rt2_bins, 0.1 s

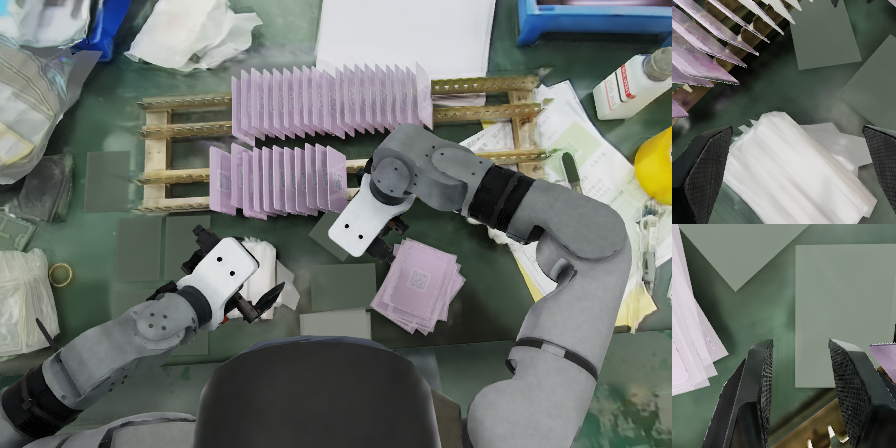R 233 -54 29, -24 20 -95, 64 76 0, 29. L 181 90 68, 48 -53 -71, -75 -66 -1, 74. Camera 105 -4 696, 19 -1 -98, -4 -100 0

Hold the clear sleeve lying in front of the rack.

0 129 128 130 128 128 128 163 128 127 127 128 129 128 28
